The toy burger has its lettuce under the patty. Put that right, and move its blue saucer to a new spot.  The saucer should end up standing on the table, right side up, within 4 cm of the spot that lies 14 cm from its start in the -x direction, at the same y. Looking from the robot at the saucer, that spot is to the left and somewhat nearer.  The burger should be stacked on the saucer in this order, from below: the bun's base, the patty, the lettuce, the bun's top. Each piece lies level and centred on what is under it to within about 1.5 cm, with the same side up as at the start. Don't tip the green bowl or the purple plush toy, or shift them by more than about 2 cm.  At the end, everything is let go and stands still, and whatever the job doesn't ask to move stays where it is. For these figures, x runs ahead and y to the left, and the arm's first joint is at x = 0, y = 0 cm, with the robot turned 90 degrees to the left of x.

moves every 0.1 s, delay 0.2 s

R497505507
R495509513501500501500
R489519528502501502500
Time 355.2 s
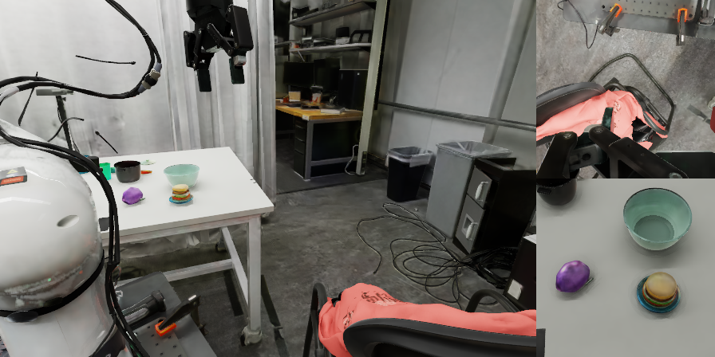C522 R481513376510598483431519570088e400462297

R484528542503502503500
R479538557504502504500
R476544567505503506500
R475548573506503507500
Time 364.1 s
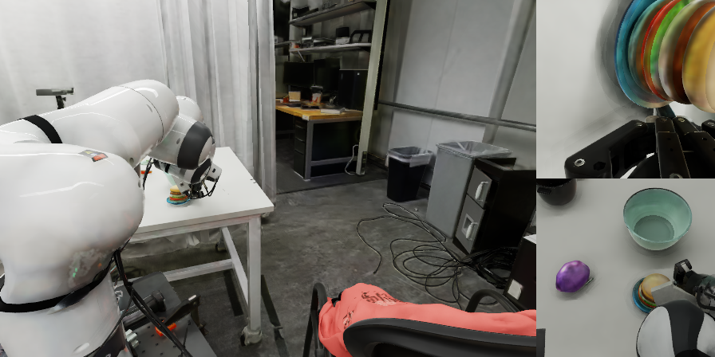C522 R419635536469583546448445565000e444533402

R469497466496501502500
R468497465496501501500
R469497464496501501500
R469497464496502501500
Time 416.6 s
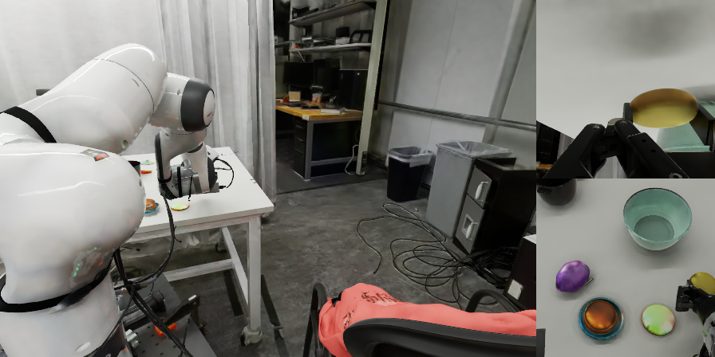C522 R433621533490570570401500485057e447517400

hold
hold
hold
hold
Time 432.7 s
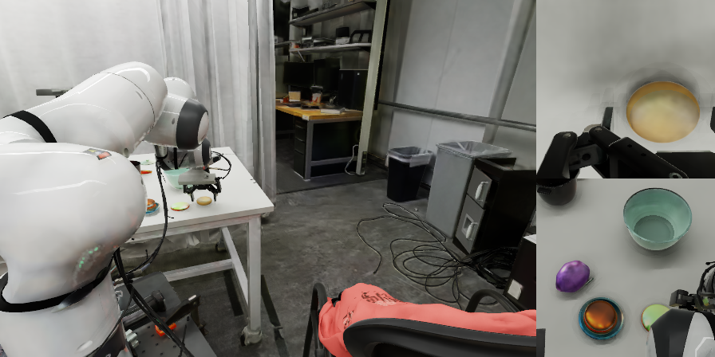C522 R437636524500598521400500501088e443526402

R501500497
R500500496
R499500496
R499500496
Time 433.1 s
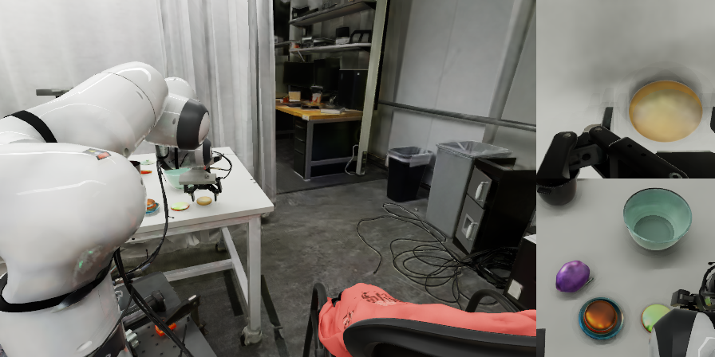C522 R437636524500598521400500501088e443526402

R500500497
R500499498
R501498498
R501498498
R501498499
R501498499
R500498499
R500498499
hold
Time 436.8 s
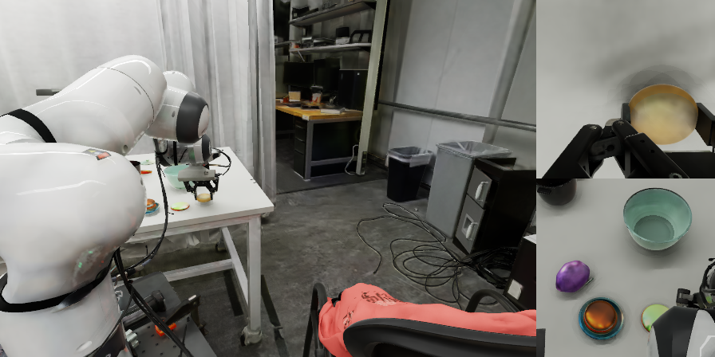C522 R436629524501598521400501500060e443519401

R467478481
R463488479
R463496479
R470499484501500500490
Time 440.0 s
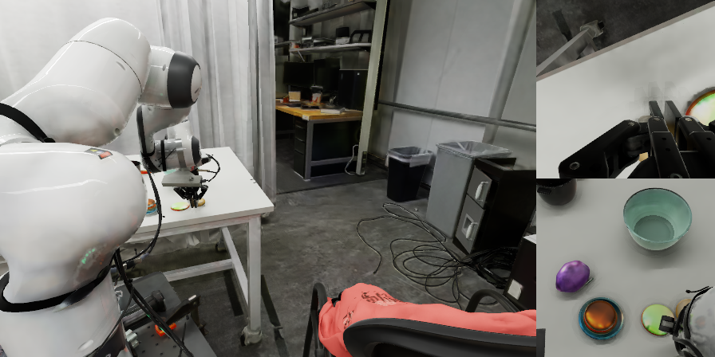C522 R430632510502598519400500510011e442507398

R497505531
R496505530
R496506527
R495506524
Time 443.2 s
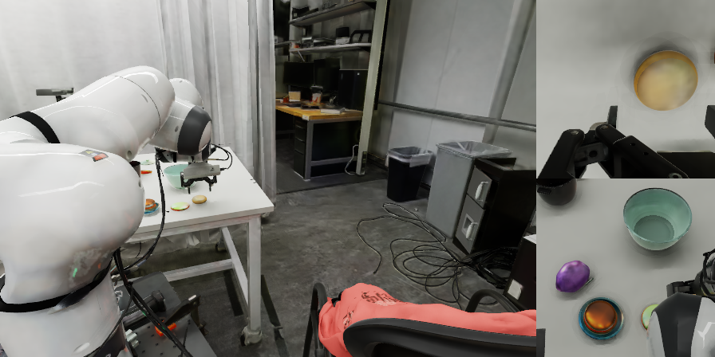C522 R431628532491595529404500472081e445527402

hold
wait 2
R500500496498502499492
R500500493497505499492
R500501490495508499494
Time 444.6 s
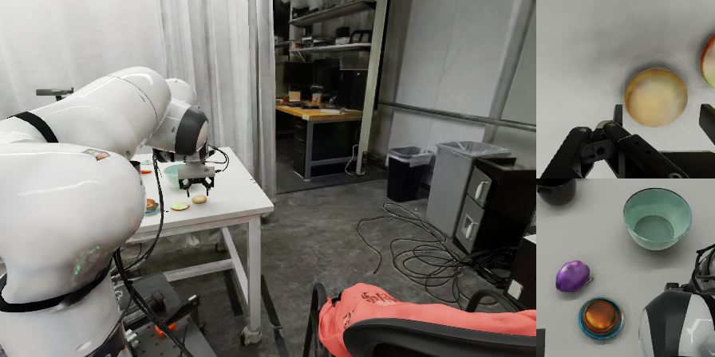C522 R430631527495598520401498484072e442528402

R503507500500504498500
R503509500500504498500
R503510501500504498500
R502510502500503498500
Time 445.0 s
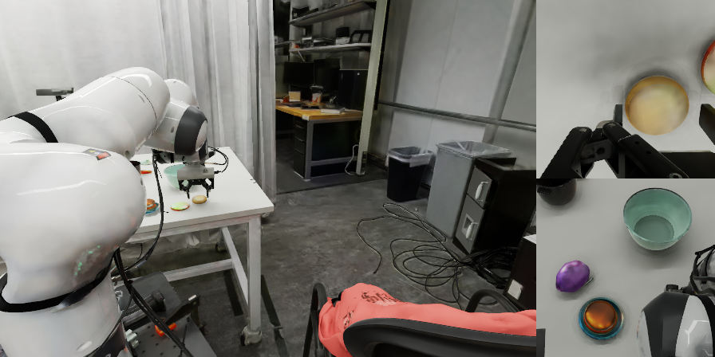C522 R430633526496598520401499485072e442529402

R502508503501503498500
R502506503501503498500
R502504503501503499500
R502501504501503499500
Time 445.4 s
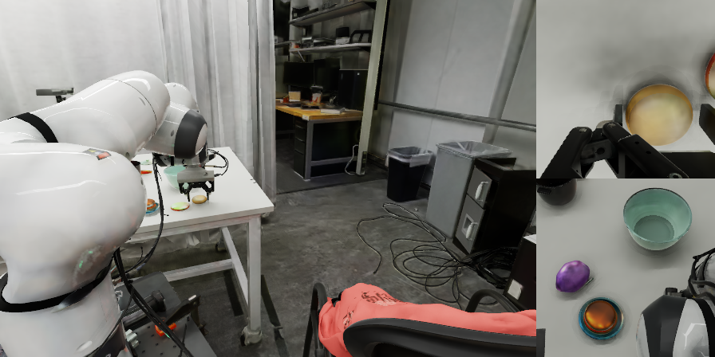C522 R430636526496598519401499486072e442530402

R502500504501503499500
R502500504501503499500
R501500503501503499500
R500501502
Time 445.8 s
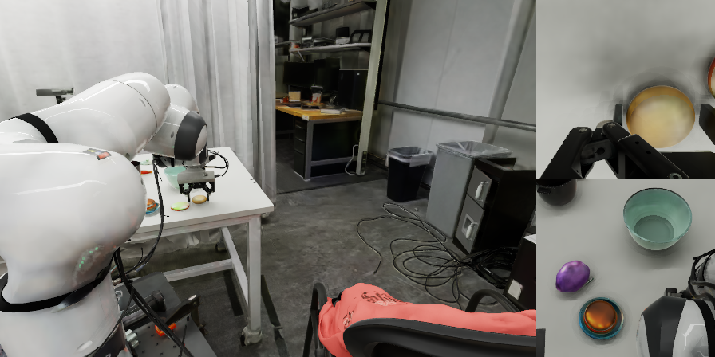C522 R431636526496598519401499486072e441531402

R500501502
hold
hold
hold
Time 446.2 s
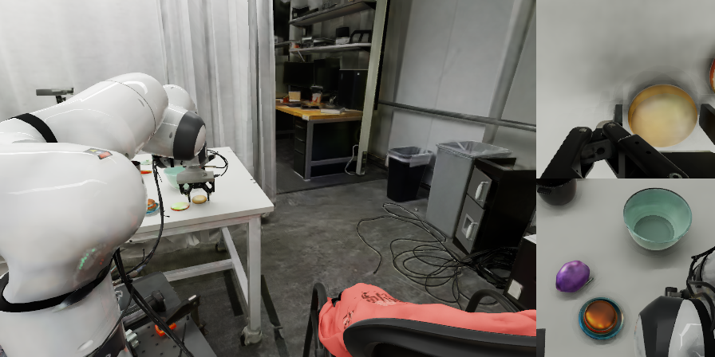C522 R431636527498598520401500488072e441531402

hold
hold
hold
hold
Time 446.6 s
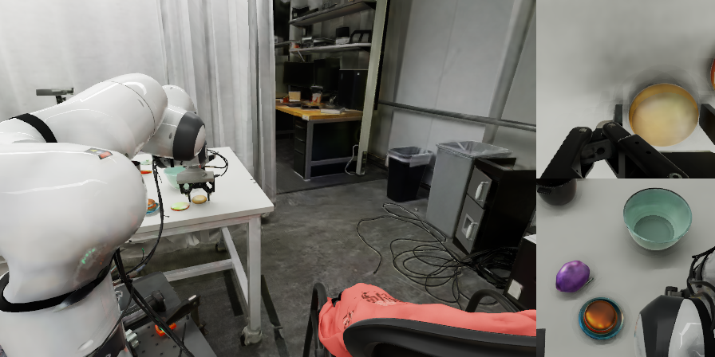C522 R431636527498598520401500489072e441532402

R499500501500499500467
R499501502500499500467
R499500502500499500470
R499501501500499500479
R499501500500499500482
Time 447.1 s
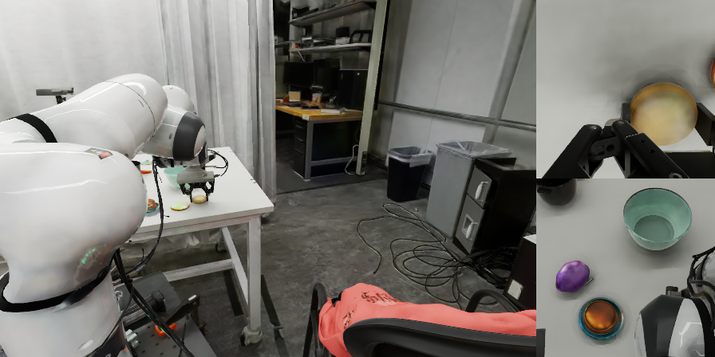C522 R431636527498598520401500489057e440532402

R499501500500499500482
R499501499500499500482
hold
R499500499
hold
R499499499
R499498499
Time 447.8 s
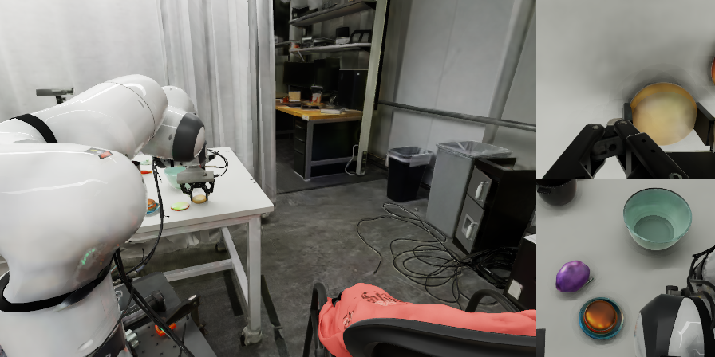C522 R431636528498598520401500488057e440532402

R499498499
R499498499
R499498499
R499498499
R499498499
R500498499
R500498499
R501498499
R501498499
R501498499
R501498499
R501498499
R501498499
R501498499
R501499499
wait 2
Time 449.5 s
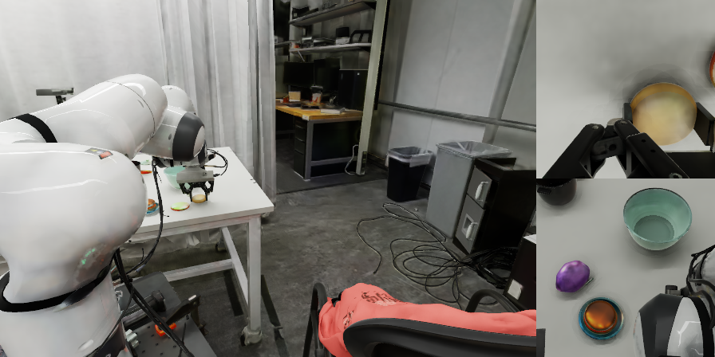C522 R431635528498598521401500488057e440532402

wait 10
R500497499
R500495499
R498492497
R496490495
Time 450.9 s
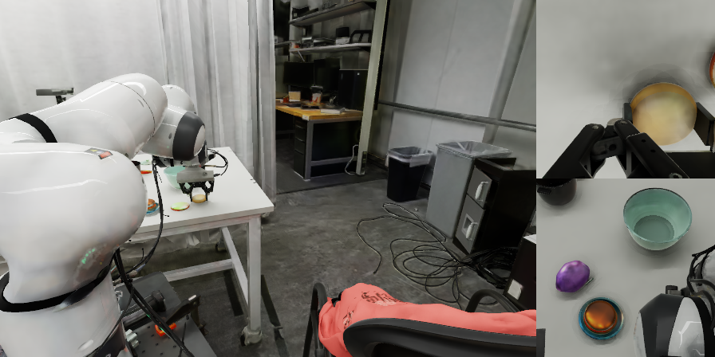C522 R431635528498598521401500488057e441530402

R490491490
R486493487
R481495482
R478497479
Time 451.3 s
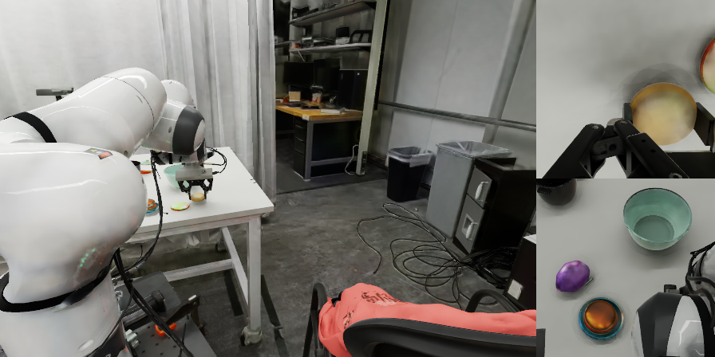C522 R428632526497598520401500486057e441527402

R477498477
R478498477
R484498482500502498490
R488498484500502497490
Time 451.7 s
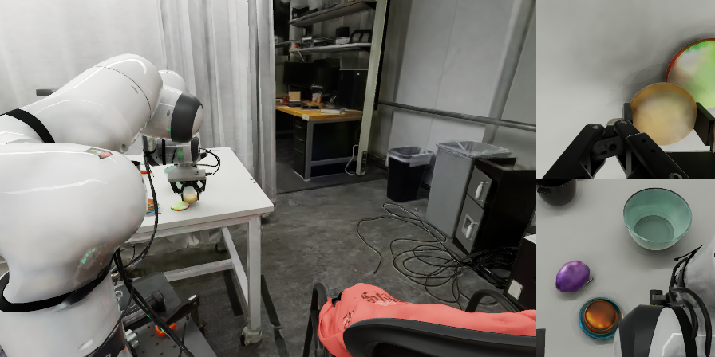C522 R420632520495598519401498486057e440520401

R491498488501502497490
R493499490502502497490
R494500492502502497490
R496501494502502497490
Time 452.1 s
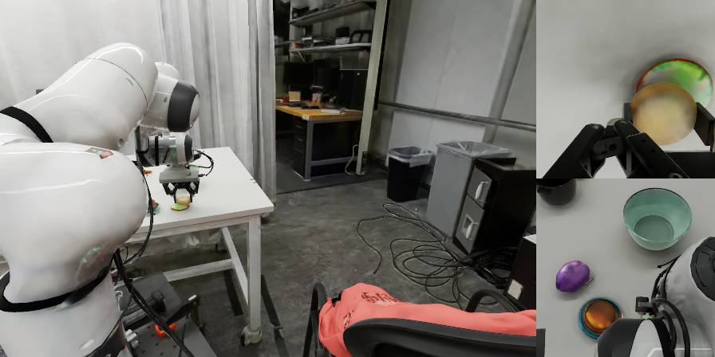C522 R416632516495598518401497486057e439516401

R496500495502502497490
R497501497502502497490
R498501498502502497490
R500502500502502496490
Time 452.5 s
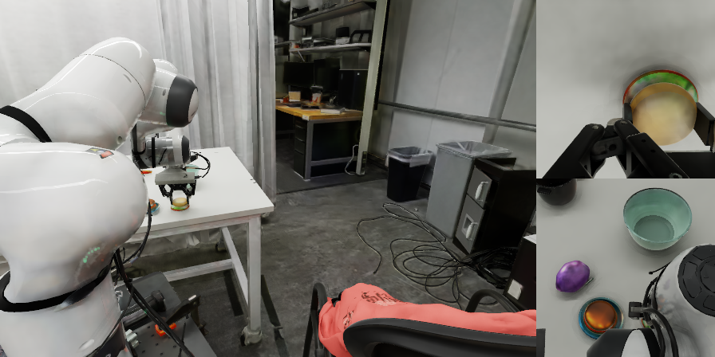C522 R414632514494598518401497486057e439513400

R501502502503502496490
R502501504503503496490
R503501504503503497490
R504500505503502497490
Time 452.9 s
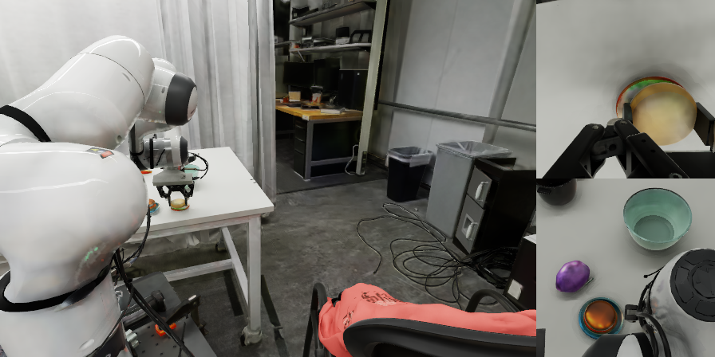C522 R413633513494598518401497486057e438513400

R504499505503502497490
R505499505502502496490
R503500504502502497490
R501500503
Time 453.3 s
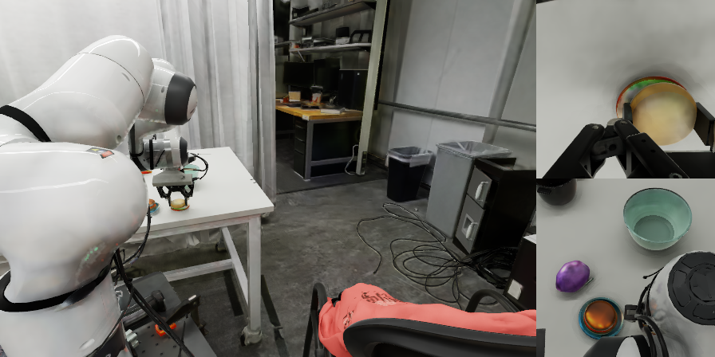C522 R413633513496598519401498487057e438513400

R500500502
hold
hold
hold
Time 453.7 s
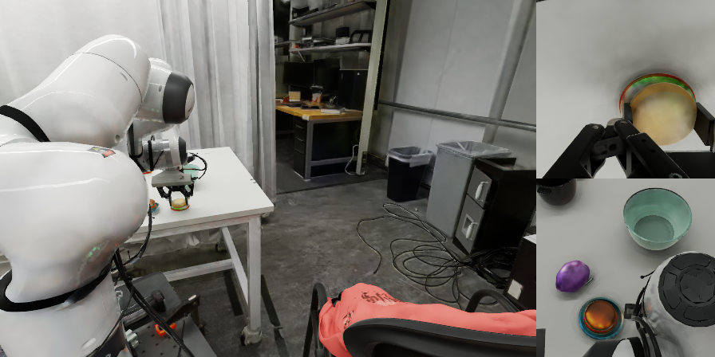C522 R413633514498598520401500488057e437513400

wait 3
R501500501
R502500501
R502500501500499500531
R502500501500499500531
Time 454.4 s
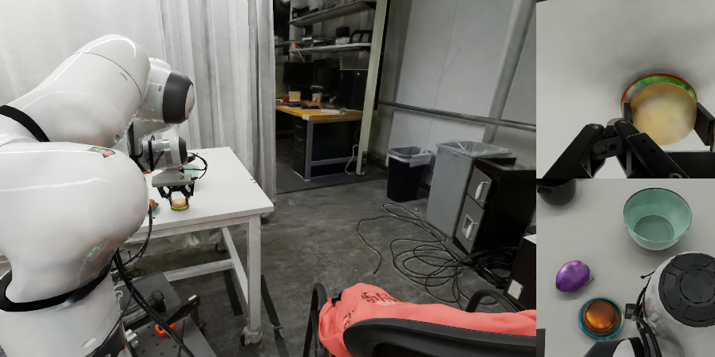C522 R414633514498598520401500489057e437513400

R502500501500499500530
R501500501500500500522
R501500501500500500513
R501500501500500500505
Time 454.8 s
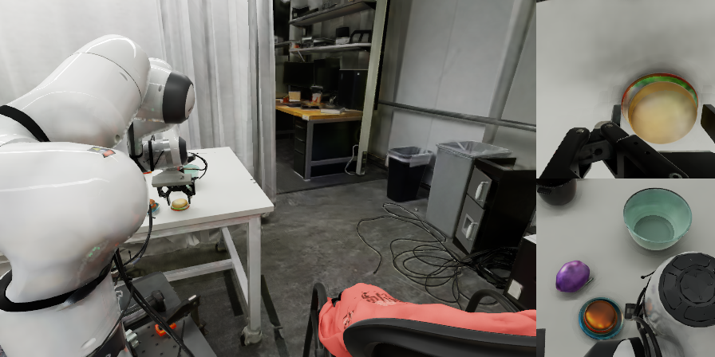C522 R414633514498598520401501488084e437513400

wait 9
R499501501
R499503500
R499506500
R499509500
R498512500
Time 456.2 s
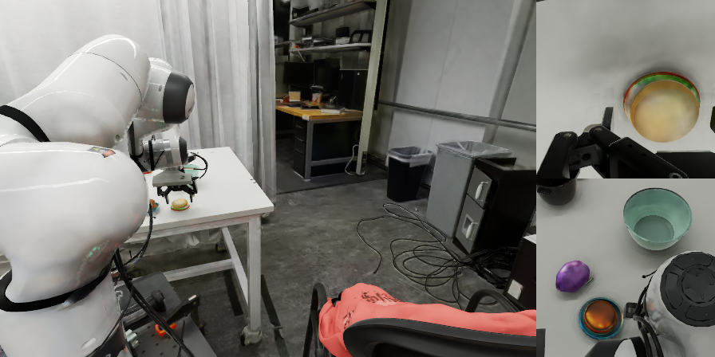C522 R414633514498598520401501489088e437513400

R498515500
R498514500
R498513502
R498510503
R498508505
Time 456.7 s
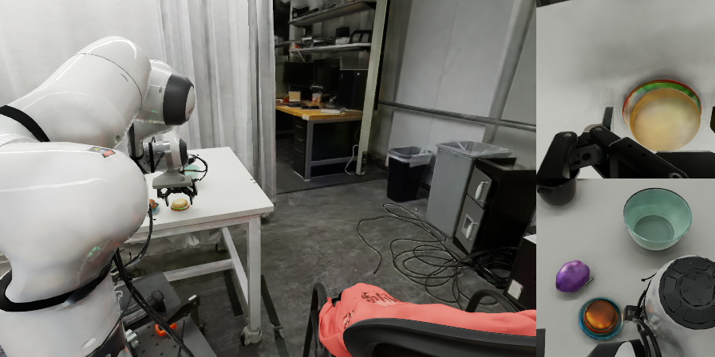C522 R414635513498598519401501488088e437514400

R498507505
R498507505
R497507505
R497506504
R497506504
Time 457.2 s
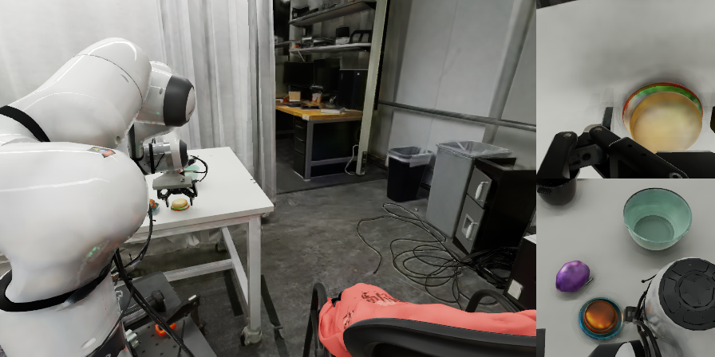C522 R414636513498598519401501488088e437514400

R498504503
R499502502
hold
hold
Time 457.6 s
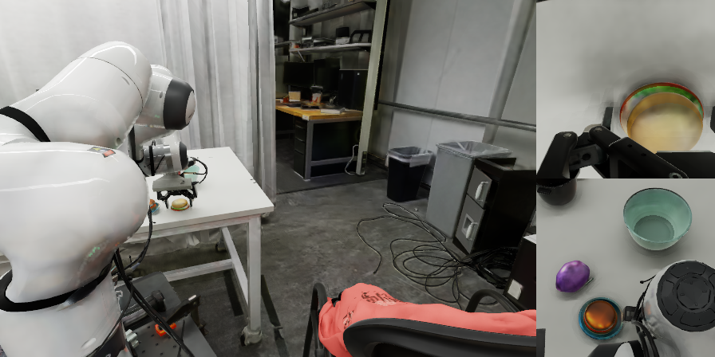C522 R413638514498598520401500488088e437516401

hold
hold
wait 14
R500499499499500500466
R500499499499500500466
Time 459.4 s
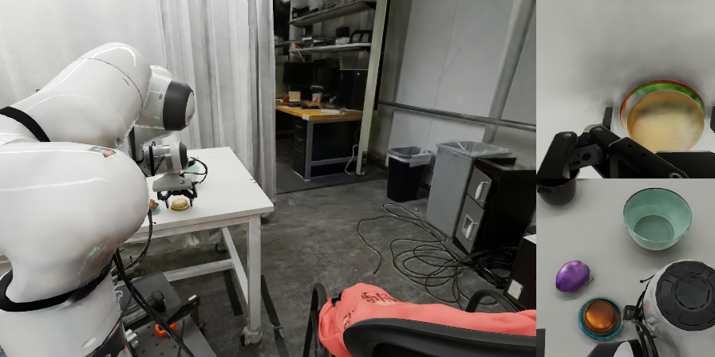C522 R414638514498598521401501488088e436516401

R500499498499500500469
R500500498499500500478
R501501498499500500480
R501501498499500500480
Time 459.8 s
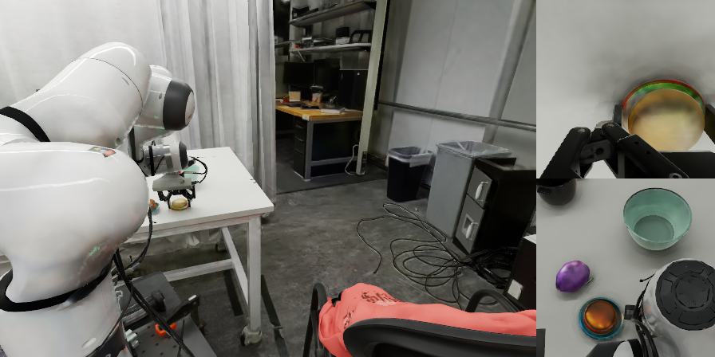C522 R413637514498598521401501488073e436516401

R501500498499500500480
hold
hold
hold
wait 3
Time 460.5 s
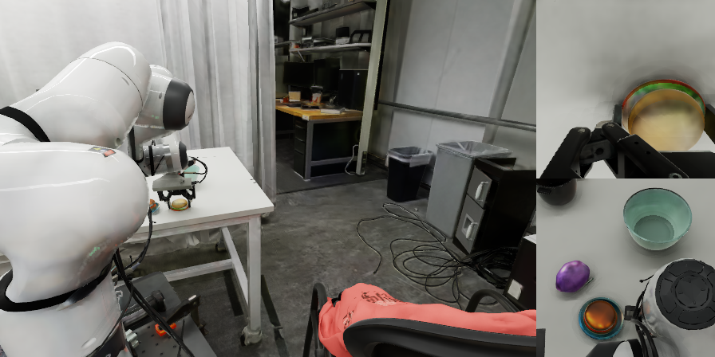C522 R414637514499598520401501488073e437516401

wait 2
R500499500
R500498500
R500497500
R499496500
R499496500
R498496501
R498496501
R498496501
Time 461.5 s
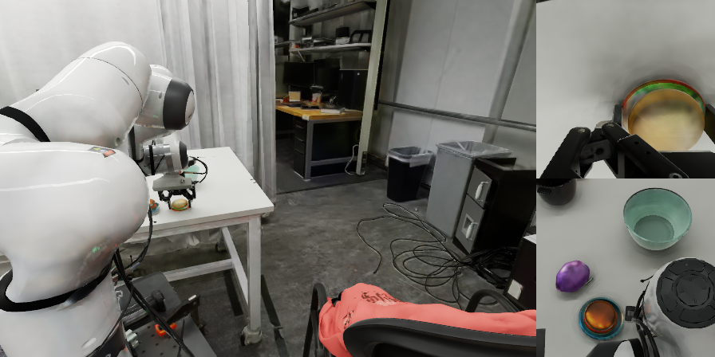C522 R414637514499598519401501488073e437516401

R498496501
R498497501
R498498500
R498499500
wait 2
